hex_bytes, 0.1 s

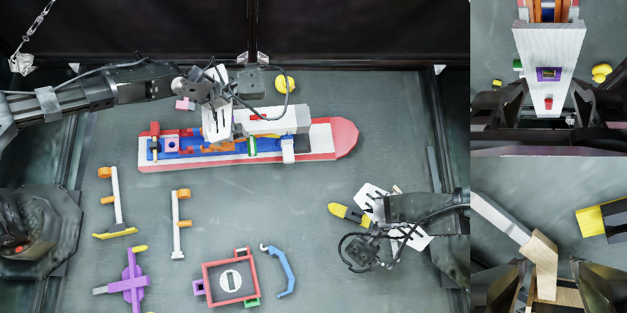R 301 829 166, 29 95 13, -70 12 71, 41. L -13 725 344, 53 85 4, -8 1 100, 51. Camera 849, -4 94 35, 100 4 0

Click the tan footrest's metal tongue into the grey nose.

80F8047F27FA8007E556D800800800800800800D60
